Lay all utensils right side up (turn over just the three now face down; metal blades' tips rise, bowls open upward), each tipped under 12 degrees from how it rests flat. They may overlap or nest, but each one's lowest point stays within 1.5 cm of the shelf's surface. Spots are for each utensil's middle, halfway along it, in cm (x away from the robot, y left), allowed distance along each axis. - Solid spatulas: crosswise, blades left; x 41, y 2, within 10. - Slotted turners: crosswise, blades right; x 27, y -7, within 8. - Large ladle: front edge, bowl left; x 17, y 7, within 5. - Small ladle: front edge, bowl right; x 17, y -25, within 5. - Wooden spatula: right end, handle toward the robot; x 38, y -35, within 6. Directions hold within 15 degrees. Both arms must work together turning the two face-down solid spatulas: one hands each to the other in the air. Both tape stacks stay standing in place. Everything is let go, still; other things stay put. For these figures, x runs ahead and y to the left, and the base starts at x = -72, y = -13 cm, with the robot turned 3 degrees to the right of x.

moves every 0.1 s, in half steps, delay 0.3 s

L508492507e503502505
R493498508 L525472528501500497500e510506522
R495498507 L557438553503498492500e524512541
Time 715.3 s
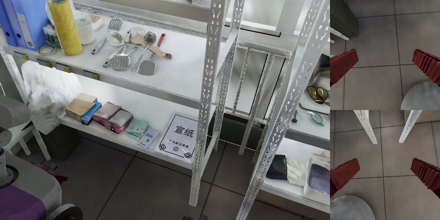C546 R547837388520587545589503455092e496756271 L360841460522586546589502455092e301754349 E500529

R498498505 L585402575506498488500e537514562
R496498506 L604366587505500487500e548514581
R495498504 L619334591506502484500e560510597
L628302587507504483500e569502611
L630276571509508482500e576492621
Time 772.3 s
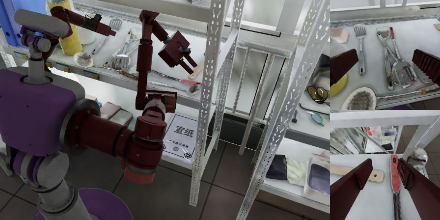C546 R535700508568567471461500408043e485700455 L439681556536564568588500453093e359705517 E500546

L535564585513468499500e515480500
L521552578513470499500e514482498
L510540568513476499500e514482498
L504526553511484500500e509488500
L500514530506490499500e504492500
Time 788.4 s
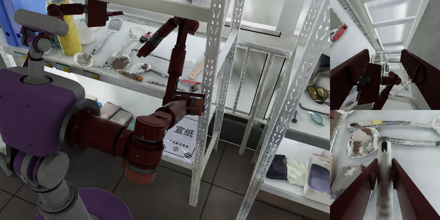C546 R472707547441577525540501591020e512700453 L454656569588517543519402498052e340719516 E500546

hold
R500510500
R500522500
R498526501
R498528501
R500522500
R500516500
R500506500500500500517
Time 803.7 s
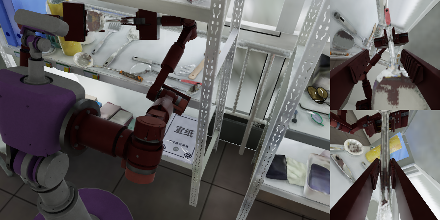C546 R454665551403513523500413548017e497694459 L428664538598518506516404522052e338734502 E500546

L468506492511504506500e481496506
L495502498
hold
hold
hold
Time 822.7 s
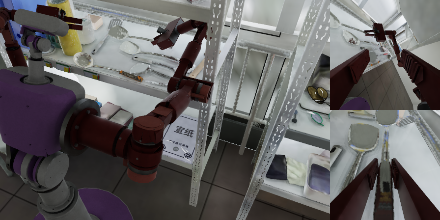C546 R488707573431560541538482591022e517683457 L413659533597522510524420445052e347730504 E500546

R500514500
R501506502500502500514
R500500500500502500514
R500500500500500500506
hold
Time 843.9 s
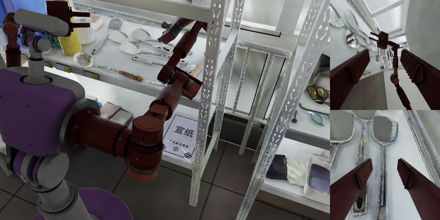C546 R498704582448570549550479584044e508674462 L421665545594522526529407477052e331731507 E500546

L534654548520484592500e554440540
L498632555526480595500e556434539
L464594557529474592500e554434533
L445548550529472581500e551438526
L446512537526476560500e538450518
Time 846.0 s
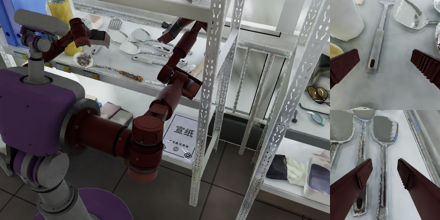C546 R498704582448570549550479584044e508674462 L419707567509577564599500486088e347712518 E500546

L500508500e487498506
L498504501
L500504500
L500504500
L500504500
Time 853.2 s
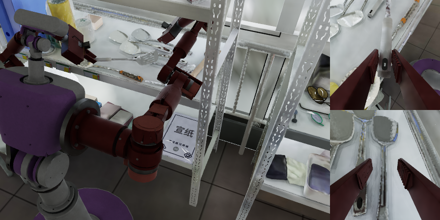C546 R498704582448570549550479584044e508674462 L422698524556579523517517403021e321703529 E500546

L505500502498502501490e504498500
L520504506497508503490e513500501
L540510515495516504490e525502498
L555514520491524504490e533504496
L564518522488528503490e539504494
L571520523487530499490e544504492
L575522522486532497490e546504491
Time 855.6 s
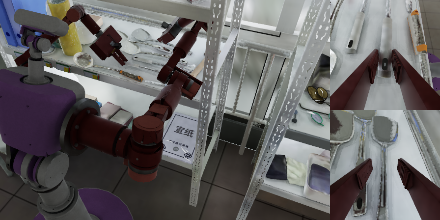C546 R498704582448570549550479584044e508674462 L454711534561577480469500405021e340706524 E500546

L500506500
L500504500500500500516
L500500500500500500516
L500498500502500499508
hold
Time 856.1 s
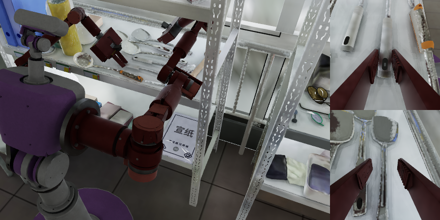C546 R498704582448570549550479584044e508674462 L454713534561577480469500405028e339707524 E500546

hold
hold
L500474500
L500450500
L501456493500500500508
L501470487500500500508
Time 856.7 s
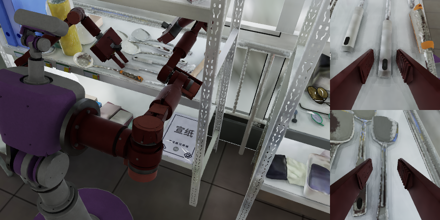C546 R498704582448570549550479584044e508674462 L454713534560577480469500405037e339707524 E500546

L500486491
L501496497
hold
hold
L496494491499502498500e498506496
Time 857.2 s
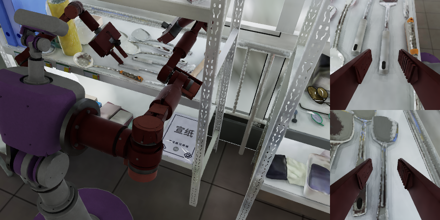C546 R498704582448570549550479584044e508674462 L454705534561577481469501405044e340704525 E500546

L485484465495504493500e493524490
L471472438492504486500e487546480
L454462424490502482500e482564469
L438458424489500481500e481568460
L430460430491500480500e479568457
L431468443493498484500e482560458
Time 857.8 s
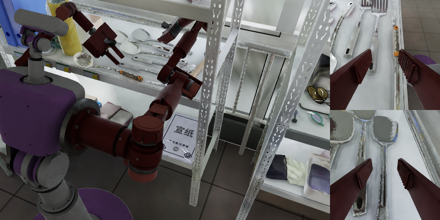C546 R498704582448570549550479584044e508674462 L448699521567570475466499406044e338711521 E500546

L440476458494496487500e484548463
L462486477496496491500e488530477
L485496491e493512490
hold
hold
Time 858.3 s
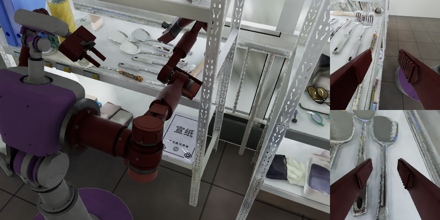C546 R498704582448570549550479584044e508674462 L432691508577558472468497405044e334725513 E500546

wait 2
R501498497e500498500
R499492492e497510499
R495482483e490522498
R491478474498502501500e485536496
R487472464e482546495
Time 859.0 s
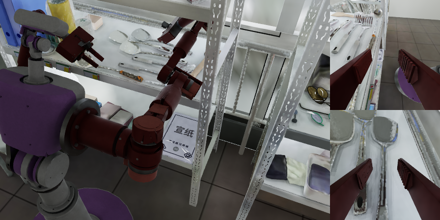C546 R498703582448570549550479584044e507676462 L432691508577558472468497405044e334726512 E500546

R479470452e477556493
R471472443e475560489
R466474436e474562485
R466476432e474558485
R466480432e474552485
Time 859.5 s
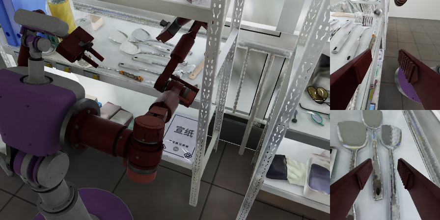C546 R494695569448570549552480583044e502688460 L432691508577558472468497405044e334726512 E500546

R467486440502498499500e478544485
R475492452e484532488
R485496470e490518493
R495498489e495506498
hold
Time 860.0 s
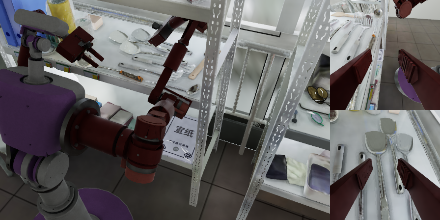C546 R486691554448570549551479583044e498698457 L432691508577558472468497405044e334726512 E500546

hold
hold
hold
hold
hold
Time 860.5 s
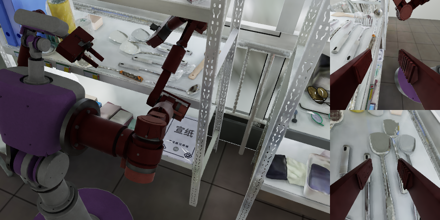C546 R486690553448570549551479584044e497700457 L432691508577558472468497405044e334726512 E500546

hold
hold
hold
hold
hold
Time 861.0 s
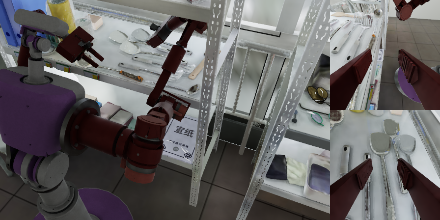C546 R486690553448570549551479584044e497700457 L432691508577558472468497405044e334726512 E500546

hold
hold
hold
hold
hold
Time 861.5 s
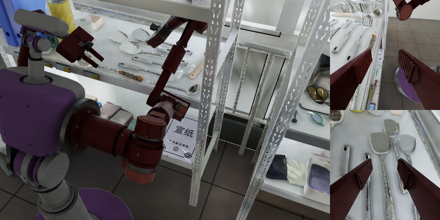C546 R486690553448570549551479584044e497700457 L432691508577558472468497405044e334726512 E500546

done
